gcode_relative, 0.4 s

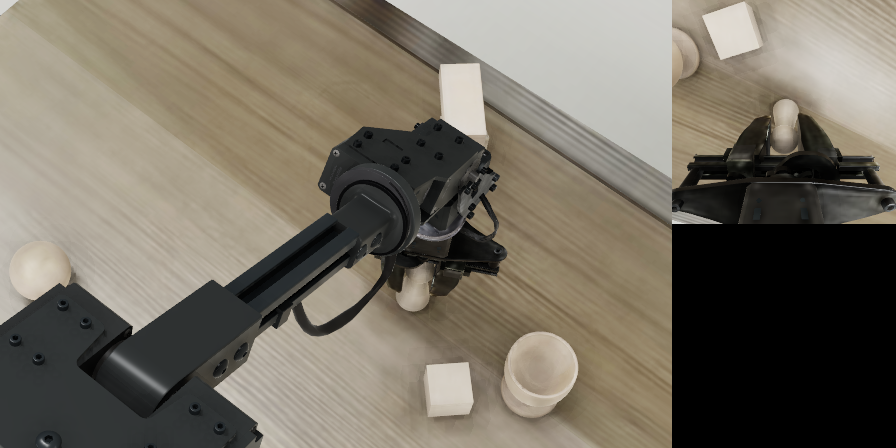R 357 1 48, 1 1 -100, -43 90 1, 19. Camera 83 -136 750, 34 26 -90, 61 -79 0

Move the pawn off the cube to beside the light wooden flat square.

G91 G1 X2.0 Y2.0 Z1.1 A0.0 B0.0 C0.0 S9.7
